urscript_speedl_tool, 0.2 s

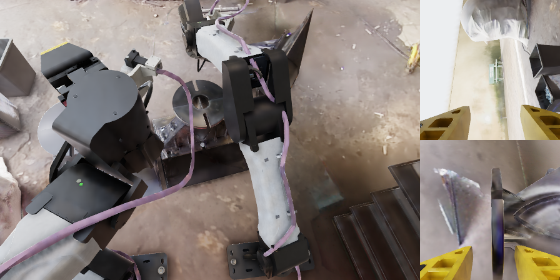R 77 487 545, 51 62 59, 85 -23 -48, 35. L -196 244 226, -68 1 73, -1 100 -1, 42. Camera 572, 5 90 43, 100 -5 0

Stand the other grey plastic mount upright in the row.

speedl(in_tool([0.000, 0.000, 0.000, 0.00, 0.00, 0.00]), a=5) # right
rq_move(255) # right
speedl(in_tool([0.000, 0.000, 0.000, 0.00, 0.00, 0.00]), a=5) # left
rq_move(142) # left
